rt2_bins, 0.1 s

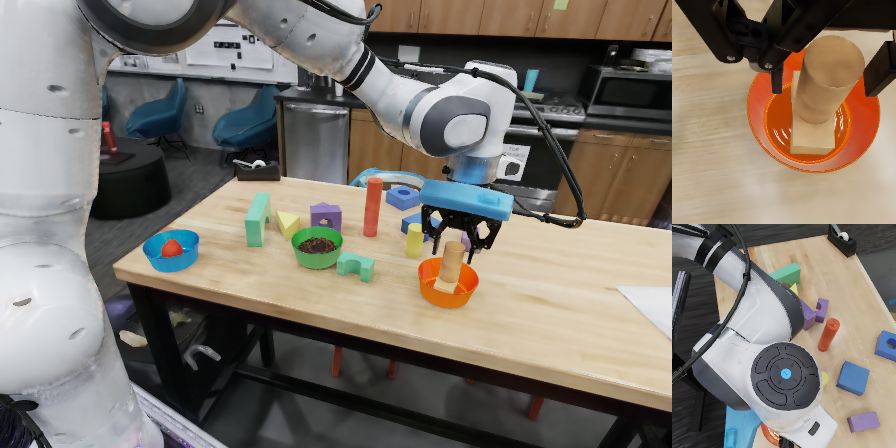R 503 -368 99, 0 0 -100, 0 -100 0, 62. Camera -124 -427 505, 77 39 -50, 45 -89 2

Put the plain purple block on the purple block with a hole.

0 128 128 130 128 128 128 76
